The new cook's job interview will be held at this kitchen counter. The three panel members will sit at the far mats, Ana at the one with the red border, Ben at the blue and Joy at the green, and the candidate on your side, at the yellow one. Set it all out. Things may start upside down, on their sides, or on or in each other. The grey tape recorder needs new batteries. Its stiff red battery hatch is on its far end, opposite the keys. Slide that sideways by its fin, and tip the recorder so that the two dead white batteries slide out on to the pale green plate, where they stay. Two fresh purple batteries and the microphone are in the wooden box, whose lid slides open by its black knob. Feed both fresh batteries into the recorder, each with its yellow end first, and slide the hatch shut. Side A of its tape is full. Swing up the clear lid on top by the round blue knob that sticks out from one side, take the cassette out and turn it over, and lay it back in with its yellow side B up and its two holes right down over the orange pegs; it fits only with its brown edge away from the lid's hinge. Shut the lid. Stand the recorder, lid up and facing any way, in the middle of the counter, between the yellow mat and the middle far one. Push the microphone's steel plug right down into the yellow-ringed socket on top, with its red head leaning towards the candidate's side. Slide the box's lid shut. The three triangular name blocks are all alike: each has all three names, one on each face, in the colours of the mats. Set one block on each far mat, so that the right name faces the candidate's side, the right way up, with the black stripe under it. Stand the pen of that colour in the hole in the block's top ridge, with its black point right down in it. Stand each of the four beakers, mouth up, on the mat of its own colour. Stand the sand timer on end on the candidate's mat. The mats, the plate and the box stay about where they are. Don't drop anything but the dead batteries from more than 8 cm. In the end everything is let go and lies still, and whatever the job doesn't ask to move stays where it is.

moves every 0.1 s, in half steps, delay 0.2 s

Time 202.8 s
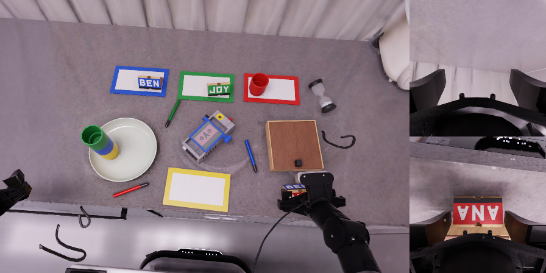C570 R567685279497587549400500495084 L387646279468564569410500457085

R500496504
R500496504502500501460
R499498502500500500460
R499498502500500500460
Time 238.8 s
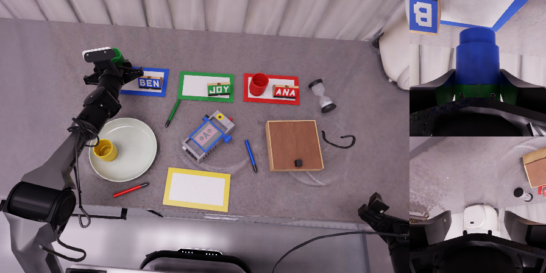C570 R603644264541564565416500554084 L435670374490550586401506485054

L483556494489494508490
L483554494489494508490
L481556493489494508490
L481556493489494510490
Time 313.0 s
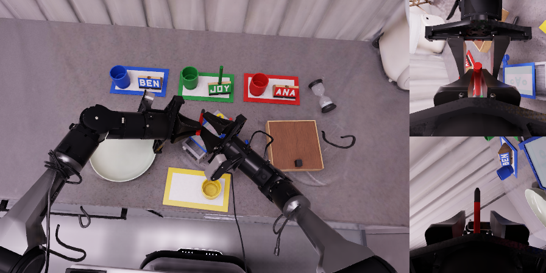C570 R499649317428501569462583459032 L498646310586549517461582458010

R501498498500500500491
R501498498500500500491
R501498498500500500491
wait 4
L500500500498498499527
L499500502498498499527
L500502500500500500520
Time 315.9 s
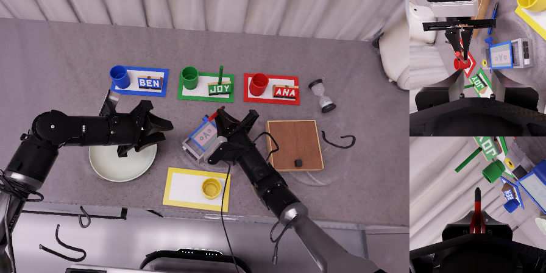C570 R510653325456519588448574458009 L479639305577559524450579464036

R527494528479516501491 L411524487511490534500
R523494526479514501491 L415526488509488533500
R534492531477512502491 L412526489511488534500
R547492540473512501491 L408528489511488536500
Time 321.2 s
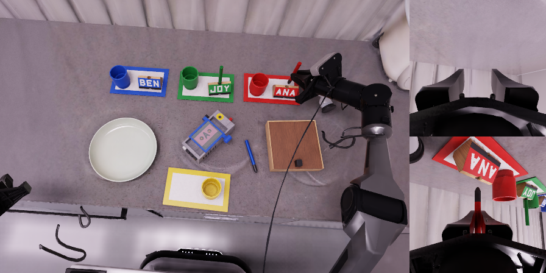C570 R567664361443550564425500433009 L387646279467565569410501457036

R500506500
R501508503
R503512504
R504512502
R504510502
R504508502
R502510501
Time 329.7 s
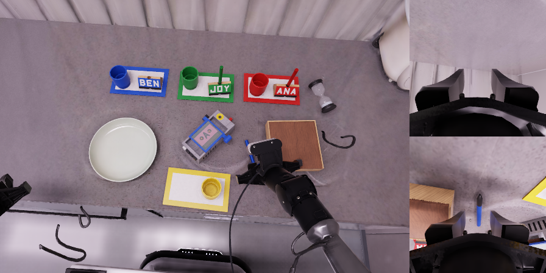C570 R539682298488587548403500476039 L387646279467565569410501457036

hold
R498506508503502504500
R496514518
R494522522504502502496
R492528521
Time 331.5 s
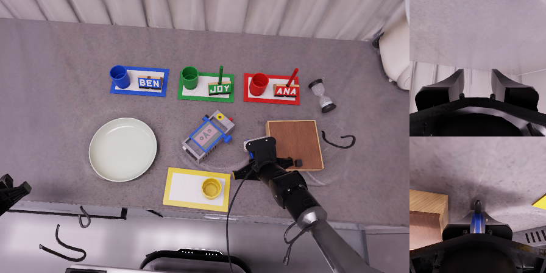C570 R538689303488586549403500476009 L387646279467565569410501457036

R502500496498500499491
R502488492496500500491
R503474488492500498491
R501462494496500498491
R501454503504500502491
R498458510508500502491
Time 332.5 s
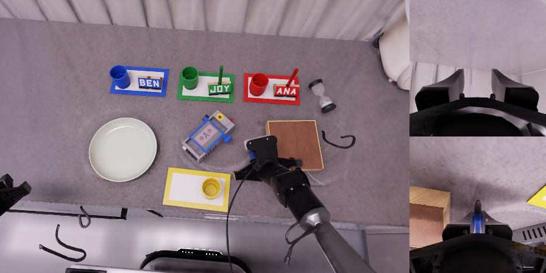C570 R538686301489588545403500476009 L387646279467565569410501457036

R498476510508500502491
R500480509506500501491
R499488506
R500494504
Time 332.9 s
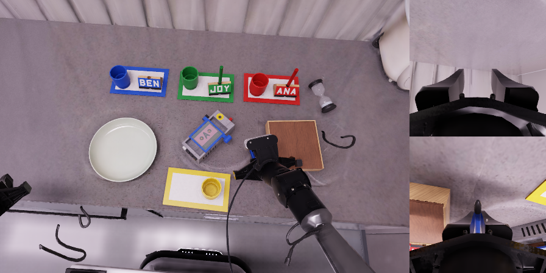C570 R538684301488588547403499476009 L387646279467565569410501457036

hold
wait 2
R495484511509502504491 L515496510502508496500
R488468521516502508491 L533494518502514492500
R475444530528500511491 L553488532504522486500
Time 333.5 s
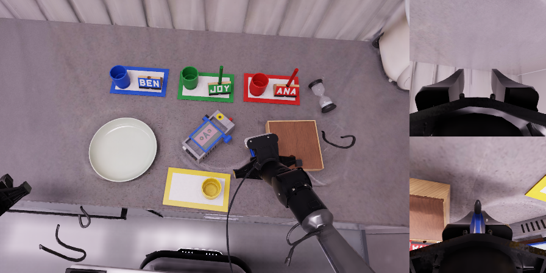C570 R538683302488587548403499476009 L387646279468565569410501457036

R465430537535498514491 L566484542503528484500
R466434535533498514491 L561484540502526486500
R456434532533496515491 L563484539503526484500
R446432534536494517491 L569482541503528484500
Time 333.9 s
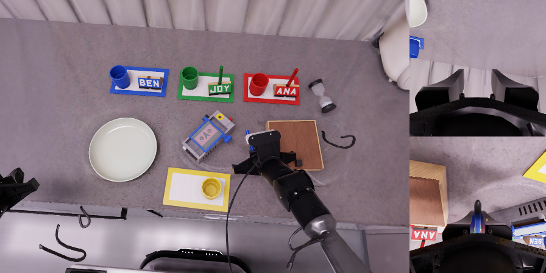C570 R535676306484580558403497477009 L395645284480565573406506468036

R444432533536492517491 L569484541505528485500
R435432534537490520491 L572482543506530483500
R428432535536488522491 L576482545504530482500
R427436532534488521491 L577476543504530482500
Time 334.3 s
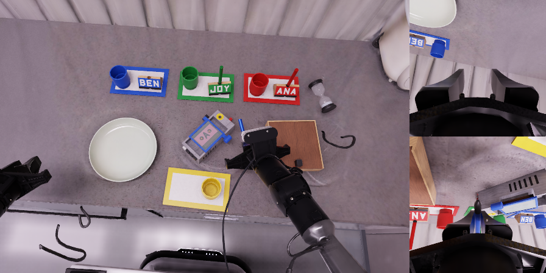C570 R529668310477569569404494474009 L404643290495566575403514482036

R422438534536486522491 L580476542505530480500
R418444534535486523491 L584476542503532479500
R418450532534486523491 L583476539505532480500
R415450530533486524491 L586476538505532480500
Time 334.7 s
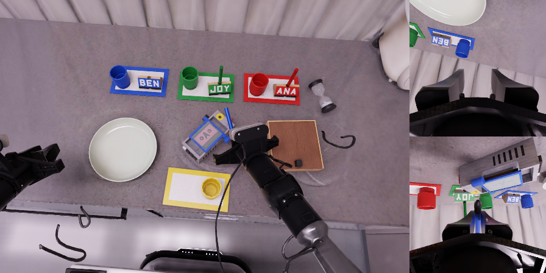C570 R518660314467554577406491466009 L415642298512565575402521497036

R413448530535484523491 L590474538504534478500
R411446529535484523491 L591472537504534478500
R410444526535482523491 L594470536505534476500
R409444523536482526491 L596468532505534476500
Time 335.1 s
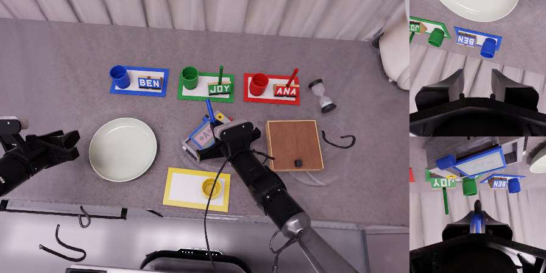C570 R506656318457540581410486458009 L426640306529563572405529513036

R414444519535482525491 L593466528505534476500
R416446518533480524491 L596464526505536476500
R419446517533480524491 L599462525506538474500
R427446514531480524491 L594460520506536474500
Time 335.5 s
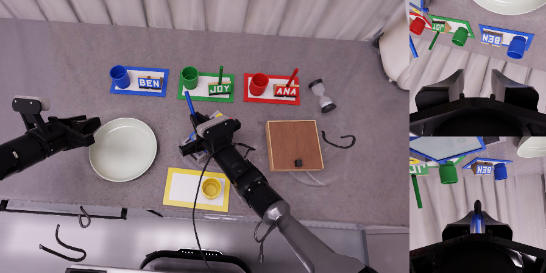C570 R493653322447525581415484449009 L438639314545559566411536528036

R435452511528484520491 L593460518506536474500
R446454507525486518491 L589460513506534474500
R455454505521488517491 L585460507506532474500
R469454501519490516491 L567458494506526478500
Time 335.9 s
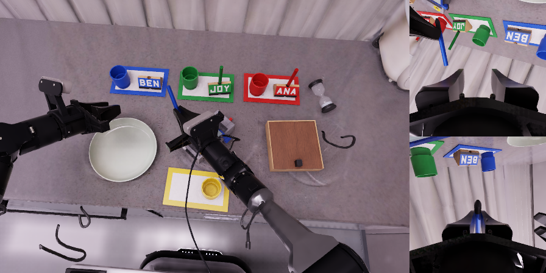C570 R483652326439514578421485441009 L449639322560555559420543542036

R476454500517492515491 L559458488505524480500
R479456497516494514491 L553456485505522480500
R482456496514494513491 L554456484505522480500
R486456496513496515491 L551456480505520480500
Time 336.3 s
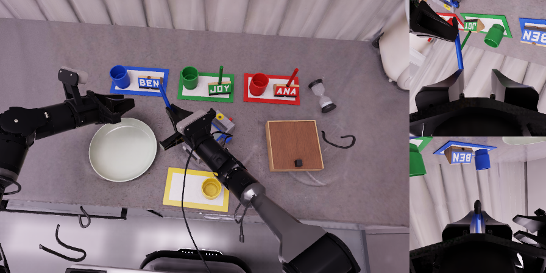C570 R478653328436511576424485437009 L456641327567551553426546549036

R486456496513496515491 L548452478504518482500
R489452495514496513491 L540448472504516482500
R490450493512496512491 L536448471504514482500
R490450493512496512491 L536450471502516481500
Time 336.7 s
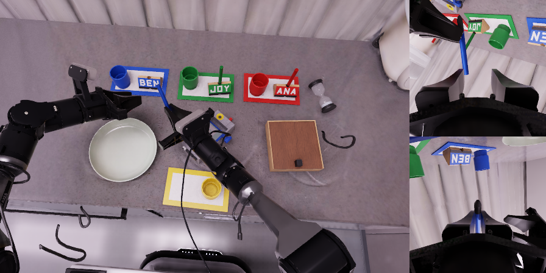C570 R477654328435510575424485437009 L459643330570550550429548552036

R491450491512496512491 L537452473502516481500
R493452492512498512491 L538452471501516483500
R494458493510498511491 L535448468503514484500
R496466494509498509491 L532442464505514485500
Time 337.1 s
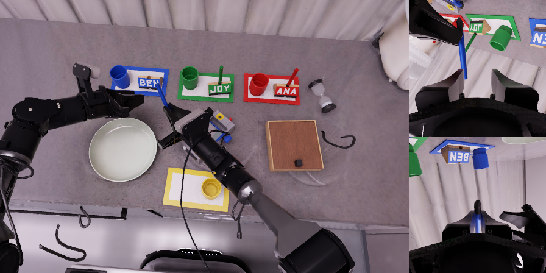C570 R477653328434509575425485436009 L460644331572550549431549553036

R501474498506500507491 L531440464505512485500
R503482499 L529440463505512485500
R503488499 L529440463505512485500
R502494501 L528440465505512485500
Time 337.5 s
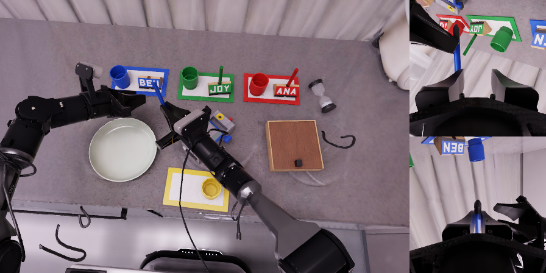C570 R476650328433503574426485434009 L461645331572550548431549553036

L524446467504510486500
L516458476505508489500
L509476486503504495500
L503492495
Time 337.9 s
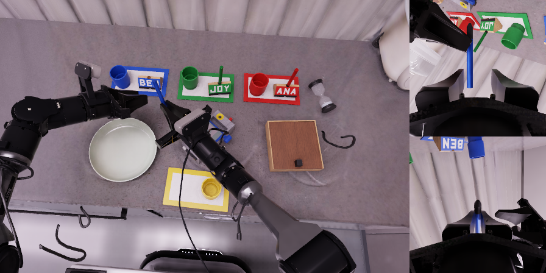C570 R476648328433502574426484434009 L464640328577545546436552556036

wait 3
L506504505
L515506511503498499500
L521510517
L524516520
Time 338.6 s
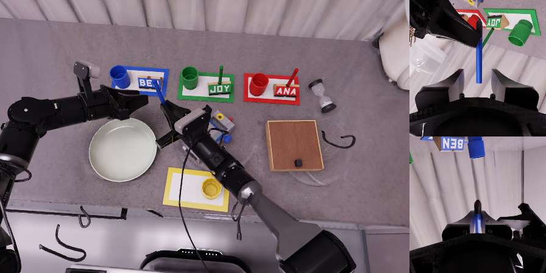C570 R476648328433502575426484434009 L465637327578543545438552558036

L521522526
L518522526
L511516523
L510514520
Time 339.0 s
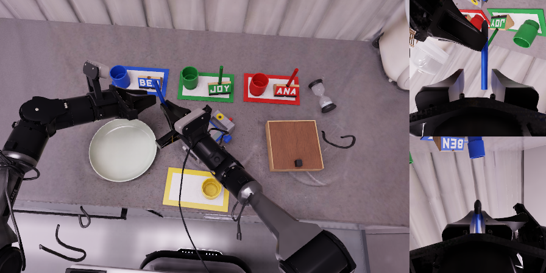C570 R476648328433502575426484434009 L470639328579543544439553559036

L510514520
L511514519504498502500
L508512517
L508514517
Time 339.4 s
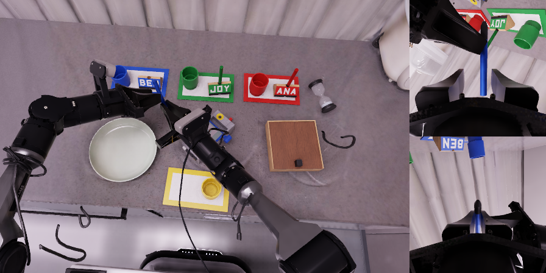C570 R476648328433502575426484434009 L472640330579543544439553559036

L508514517501498503500
L506514516
L502510514
L499508511
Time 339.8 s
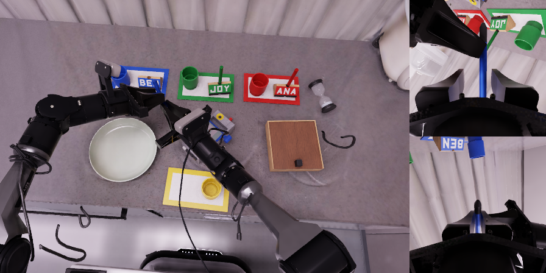C570 R476648328433502575426484434009 L474642331579542544439552559036

L498506510
L496506509
L496506509
L497504507
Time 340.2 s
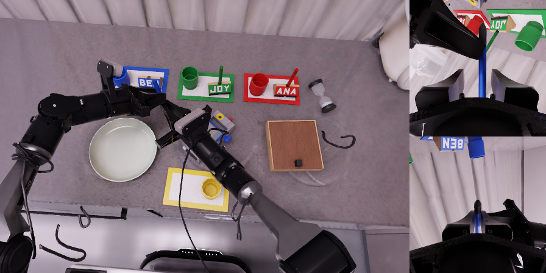C570 R476648328433502575426484434009 L474642331579543544439552559036

L497504505
hold
L500502500500500500464
L500500500500500500464
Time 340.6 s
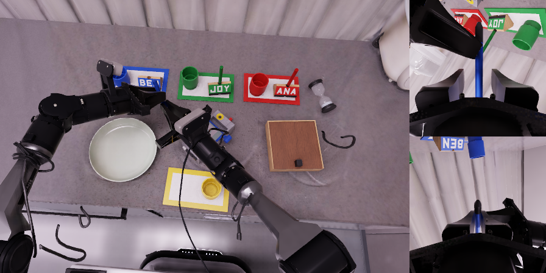C570 R476648328433502575426484434009 L474643332578543545438552559036

L500500500500500500479
L501500498500502500492
L501500498500502500492
L501500498500502500492
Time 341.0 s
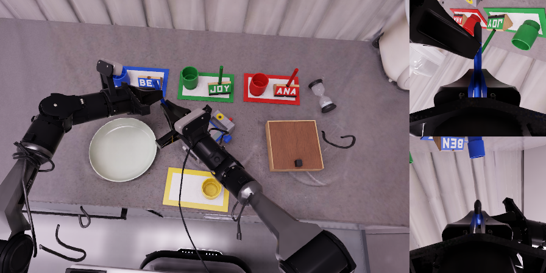C570 R476648328433502575426484434009 L474643333578543545438552559010

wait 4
R500502500500500500527
R500502500500500500527
R500502500500500500520
hold
hold
hold
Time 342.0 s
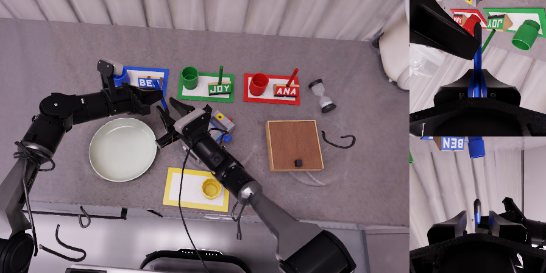C570 R476648328433502575426484435035 L474643333578543545438552559010

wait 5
R512504484
R524508467
R546518455495502497500
R561522451492506494500
R548514465493506497500
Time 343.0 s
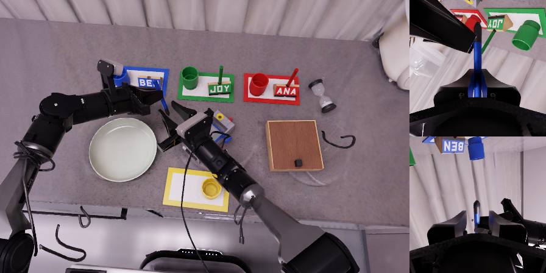C570 R478650325433503574426484434035 L474643333578543545438552559010

R557514469487512494500 L496498509507502503492
R567516465481516493500 L492496521513506506491
R575522463477518492500 L492496527518508509492
R580526463476518491500 L484504543522508510492
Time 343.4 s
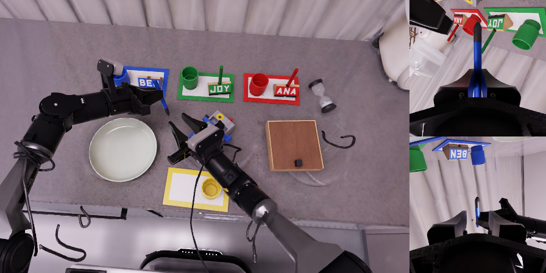C570 R485650317436507576424483437035 L474642333579542545438550560010

R584528462477520489500 L476512555525508512492
R589528462475520488500 L471512566527510513492
R567528474480514491500 L478510551520508509492
R568530477480514491500 L477510553521506508492
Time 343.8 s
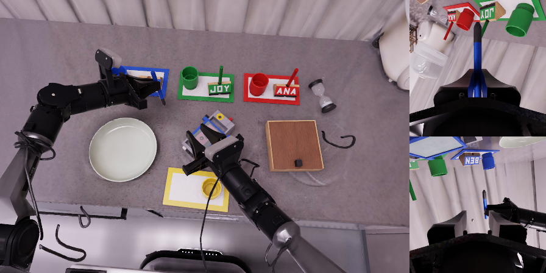C570 R497649310443516581418480447035 L471642340579541546439539569010

R575534473478516490500 L474512560524506509492
R584536467475518488500 L468512571528506511492
R566536478478514490500 L476506555523506508492
R566538478478514490500 L473506552522504506492
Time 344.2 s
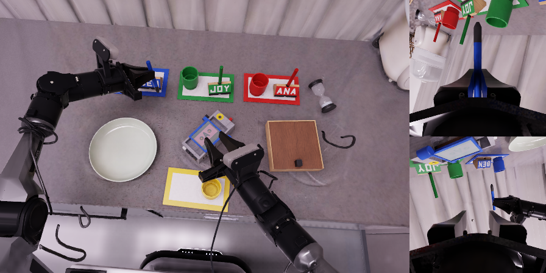C570 R508648305450523584413478455035 L467645350578540548440528575010

R574540475477514489500 L473506552523504507492
R585542470475516488500 L472508560527506508492
R568544479478514490500 L479502545522504506492
R566544478477514489500 L485502533518504504492
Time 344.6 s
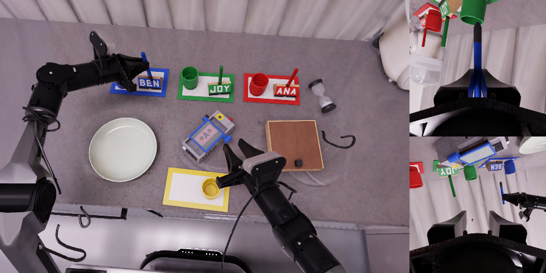C570 R520646300458529586410477464035 L462649360578538550441516579010

R571546476476516486500 L484500528518502504492
R584546471473520487500 L484500530520502505492
R568546479477516489500 L489494523516502503492
R568548477477518489500 L493490514511502501492
